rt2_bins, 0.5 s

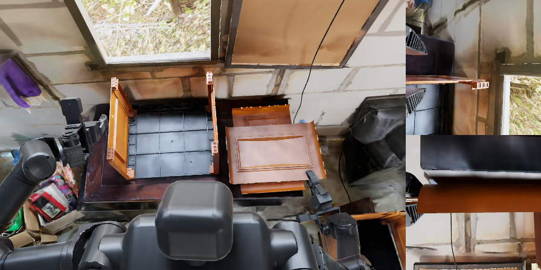R 330 -462 23, 97 25 -3, 3 0 100, 5. L 444 348 366, 72 5 -69, 6 -100 0, 47. Camera -36 -27 1318, 40 1 -92, -2 -100 -2

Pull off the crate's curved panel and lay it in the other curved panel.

0 129 129 121 128 124 129 255 128 128 128 128 128 128 127
